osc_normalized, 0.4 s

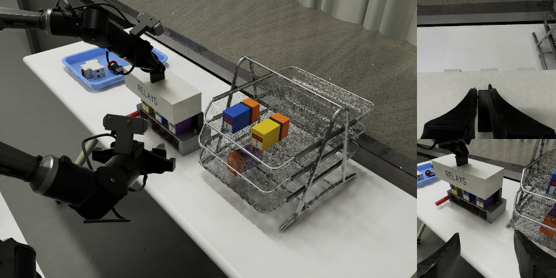R 304 -203 192, 73 61 -31, 65 -76 1, 53. L 487 37 209, 72 5 -70, 4 -100 -3, 14. Camera 4 -789 704, 49 63 -61, 79 -61 1

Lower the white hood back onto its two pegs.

[0.000, 0.000, 0.000, 0.000, 0.000, 0.000, -0.08, 0.039, -0.040, -0.112, -0.045, 0.018, -0.016, 1.00]
